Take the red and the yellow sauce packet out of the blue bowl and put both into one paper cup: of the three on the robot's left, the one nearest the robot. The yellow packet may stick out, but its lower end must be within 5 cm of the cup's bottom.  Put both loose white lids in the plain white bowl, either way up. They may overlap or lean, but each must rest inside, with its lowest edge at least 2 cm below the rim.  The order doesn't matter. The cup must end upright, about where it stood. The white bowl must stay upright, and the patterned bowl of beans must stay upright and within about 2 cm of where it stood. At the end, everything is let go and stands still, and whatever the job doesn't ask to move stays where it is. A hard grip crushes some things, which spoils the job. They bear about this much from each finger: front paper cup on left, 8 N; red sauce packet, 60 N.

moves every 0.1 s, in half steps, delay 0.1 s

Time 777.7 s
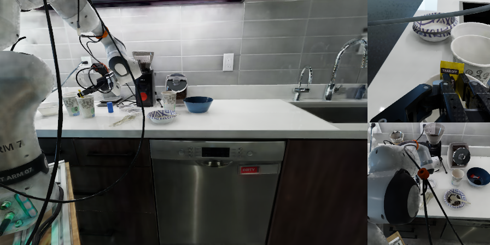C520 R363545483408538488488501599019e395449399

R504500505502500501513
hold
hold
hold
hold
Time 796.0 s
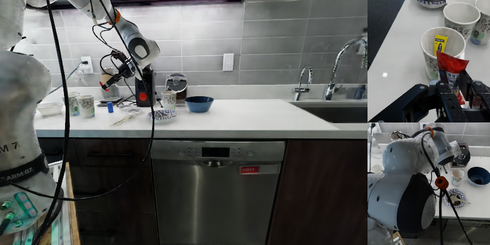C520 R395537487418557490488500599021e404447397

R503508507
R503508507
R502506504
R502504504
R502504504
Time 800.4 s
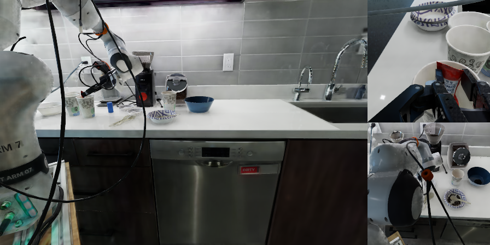C520 R367545485412546489488501599034e397448398

R494496491502500501505
R497492493
R501490496
R502492497
R502494497
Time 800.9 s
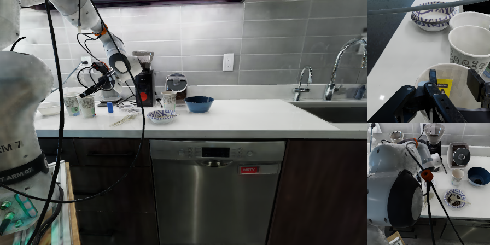C520 R366546484412545489488500599044e397447398

hold
hold
R500504500
R502504501
R502504501
R502504501
R502504501
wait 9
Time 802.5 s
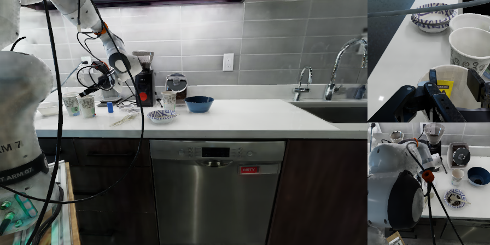C520 R366545483411545489488500599044e397446397

hold
R508478503
R517454504
R527430504500500497500
R533410501498500496500
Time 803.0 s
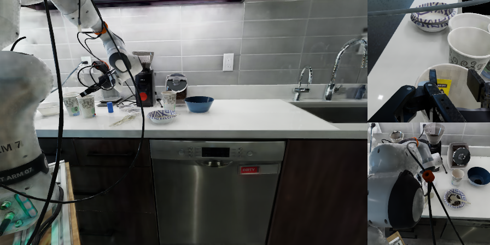C520 R367544484412546490488499599044e397446396

R549410495498498486490
R565416491500496476490
R576440489501494464493
R578458489503494458500
R579478492504494452500
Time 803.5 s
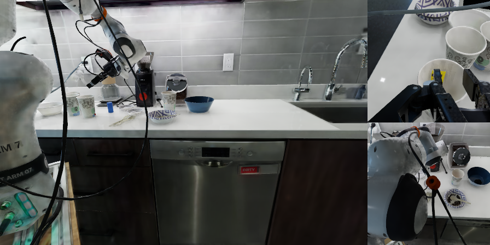C520 R379533485419557488484497599033e399442391

R577488495504494449500
R577496495504496449500
R580502497507496449500
R581508496507496451500
R582514494509496452500
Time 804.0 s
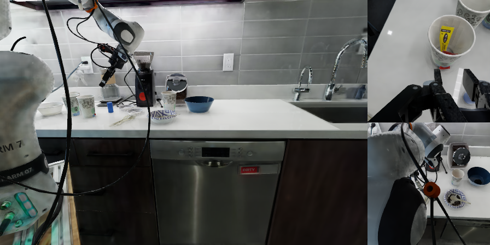C520 R394534485440579488478498597033e399439387

R579522492508498457500
R574530488509498460500
R570536483509498462500
R570540480508498464500
R568540479510498465500
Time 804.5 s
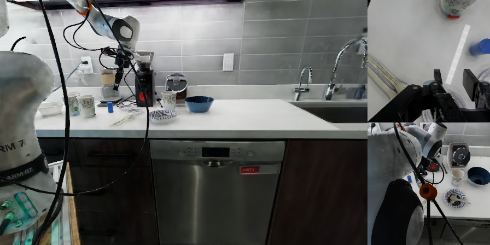C520 R412540487468594491471499596033e397438385

R563538480508498467500
R542526478507500476500
R534520480507500480500
R528514481507502483500
R525512481506502485500
